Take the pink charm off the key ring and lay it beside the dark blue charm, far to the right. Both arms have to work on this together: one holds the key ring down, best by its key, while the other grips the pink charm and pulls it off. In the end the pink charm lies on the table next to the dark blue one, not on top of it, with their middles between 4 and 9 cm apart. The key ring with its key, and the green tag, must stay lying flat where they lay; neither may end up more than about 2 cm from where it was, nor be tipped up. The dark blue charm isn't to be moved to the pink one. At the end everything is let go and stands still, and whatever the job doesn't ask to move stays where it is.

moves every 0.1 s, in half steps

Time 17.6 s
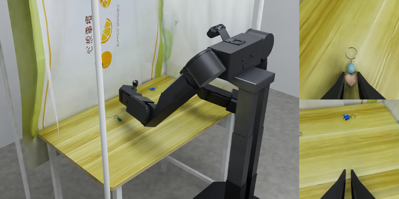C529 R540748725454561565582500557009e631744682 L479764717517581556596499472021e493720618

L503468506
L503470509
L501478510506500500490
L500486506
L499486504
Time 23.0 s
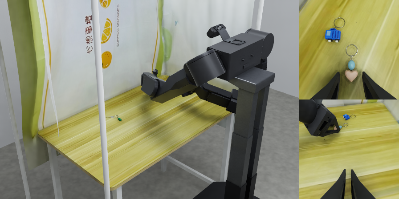C529 R540748725454561565582500557009e631744682 L505762752517581556596500472038e504706650

L495434483507500499500
L499444473506500497500
L496454465e479528450
L492458460507500499500e478524449
L490480473503504506500
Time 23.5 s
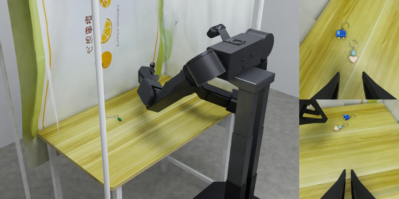C529 R540748725454561565582500557009e631744682 L501750745516580558596500473038e499712640

L509496492
L516502502
L516504502
L514504500
L514504500
L514504500
L510502502
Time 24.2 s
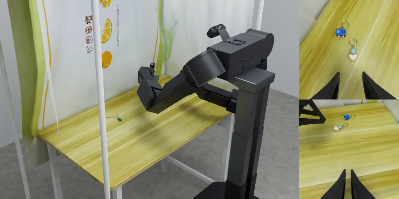C529 R540748725454561565582500557009e631744682 L502750744517580558596500472038e498713639

L504500501
hold
hold
hold
hold
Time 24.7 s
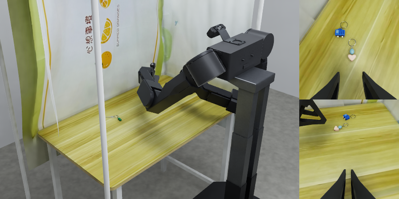C529 R540748725454561565582500557009e631744682 L503750744517580558596500472038e499713639

hold
hold
hold
hold
hold
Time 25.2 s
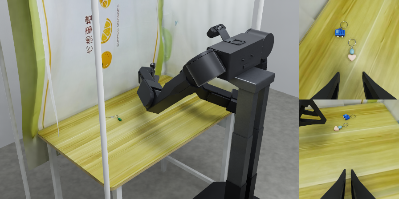C529 R540748725454561565582500557009e631744682 L503750744517580558596500472038e499713639

hold
hold
hold
hold
hold
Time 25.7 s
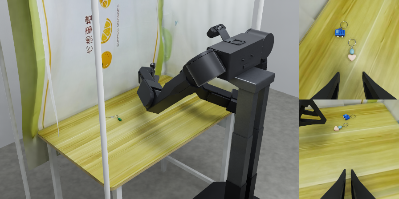C529 R540748725454561565582500557009e631744682 L503750744517580558596500472038e499713639

done
